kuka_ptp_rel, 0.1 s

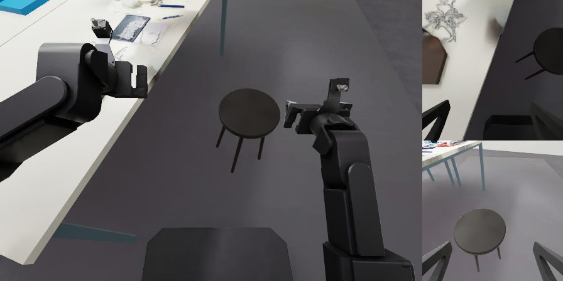R joints 3 5 -2 -113 -6 0 42, 552 -231 44, 93 0 -37, 0 -100 0, 99. L joints 41 -44 -54 119 37 57 -81, 556 234 103, 57 1 -82, 0 -100 -1, 99. Torso joints 120. Base. Camera 217 25 431, 50 0 -86, 0 -100 0

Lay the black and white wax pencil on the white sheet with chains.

SET_base({forward 4.8, left 1.3, turn_left -0.27})
